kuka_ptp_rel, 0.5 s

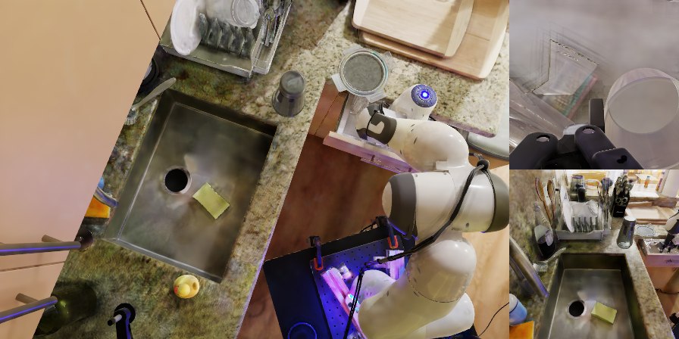R joints -8 32 -13 -127 19 158 -10, 489 -220 59, -1 -1 -100, 48 88 -1, 56. Camera 274 299 1387, 16 -4 -99, -28 -96 0

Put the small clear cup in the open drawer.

PTP_REL {A1 -0.55, A2 0.00, A3 0.41, A4 0.06, A5 0.40, A6 -0.05, A7 -0.61}
GRIP(71.8)
